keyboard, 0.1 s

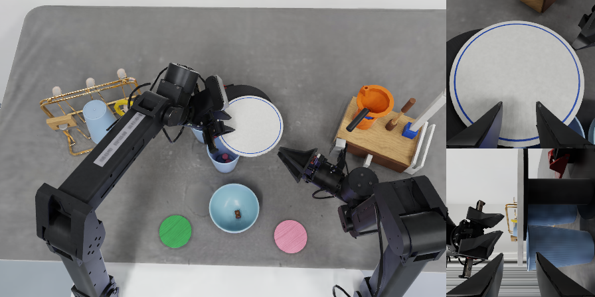R 119 855 326, -84 0 54, 0 100 0, 28. L -8 814 387, 67 73 15, 26 -3 -97, 29. Camera 976, -2 93 37, 100 2 0

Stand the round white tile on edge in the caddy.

R> x1 L> a2 r1 s4 i1 e1 j1 x1
